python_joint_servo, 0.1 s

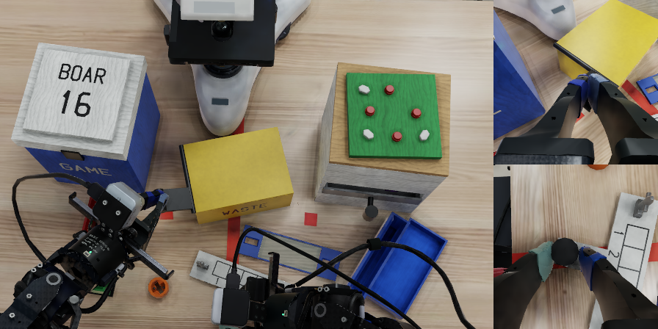R joints 13 35 -69 82 9 24 -3, 138 4 24, 3 66 -75, 100 -5 -1, 23. L joints 4 -40 34 90 -27 -4 -6, 282 98 113, 74 -53 -42, -58 -81 0, 0. Camera 58 -25 903, 33 1 -94, 4 -100 0
right.servo_j([0.219, 0.617, -1.200, 1.436, 0.150, 0.417, -0.053])
right.gripper.move(0.023)
left.servo_j([0.061, -0.700, 0.596, 1.563, -0.467, -0.064, -0.101])
left.gripper.move(0.000)

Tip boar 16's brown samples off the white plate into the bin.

right.servo_j([0.220, 0.614, -1.199, 1.430, 0.153, 0.423, -0.054])
right.gripper.move(0.042)
left.servo_j([0.080, -0.727, 0.606, 1.580, -0.454, -0.091, -0.132])
left.gripper.move(0.040)
